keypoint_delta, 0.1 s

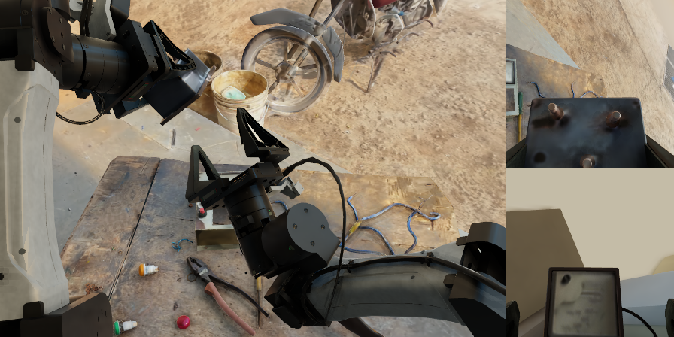R -44 352 445, -36 -47 81, -69 72 11, 98. L -108 275 472, 56 51 65, 73 -68 -10, 63. Camera 737, 0 68 73, 100 0 0

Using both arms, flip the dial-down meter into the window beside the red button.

R488495503509500499502493500 L500501503471529503531474494
